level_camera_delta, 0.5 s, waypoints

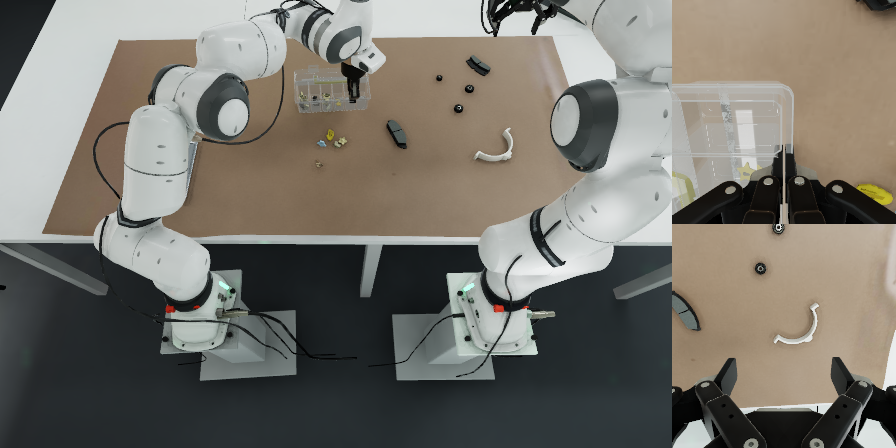R 418 650 819, 6 100 -6, 100 -6 -4, 87. L 36 934 890, -1 100 0, 6 0 -100, 4. Camera 987, -2 90 43, 100 2 0

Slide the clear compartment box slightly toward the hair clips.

L501495498500500499496
